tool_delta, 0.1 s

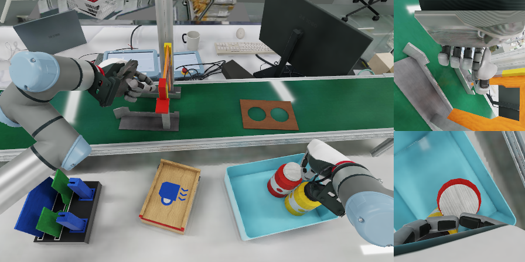R 362 637 301, -23 97 9, 34 0 94, 0, tips -24 112 197, -22 127 202, -33 93 138, -54 91 136, -77 93 132. L -110 547 534, 93 38 -2, -18 49 85, 0, tips 4 121 187, 7 137 191, 21 107 130, 41 110 127, 63 116 119. Camera 825, 4 83 56, 100 -5 0

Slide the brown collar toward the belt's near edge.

R588575496501496487500i500500500m500500500r500500500 L500500500i500500500m500500500r500500500l500500500
